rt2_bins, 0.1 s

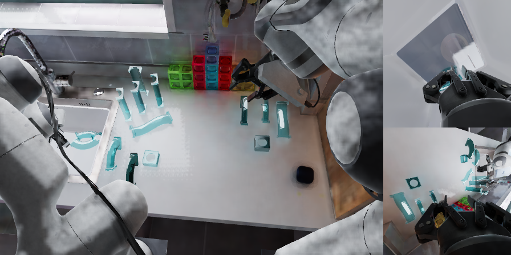R 470 -53 401, 0 57 -82, 18 81 56, 64. L 447 629 61, 9 -3 -100, 57 82 3, 29. Camera -106 -12 1117, 53 11 -84, 10 -99 -6

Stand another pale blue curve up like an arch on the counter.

0 128 128 128 128 128 128 68 128 128 126 128 128 128 167
